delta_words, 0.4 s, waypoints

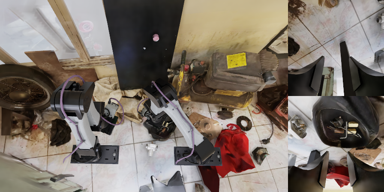R 119 1181 251, 1 100 -1, 47 0 88, 40. L -195 991 196, 14 95 27, 90 -1 -43, 56. Camera 1324, 1 93 36, 100 -1 0

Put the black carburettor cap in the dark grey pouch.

R right 1 up 2 near 1 tipaway 0 open 1 L open 1
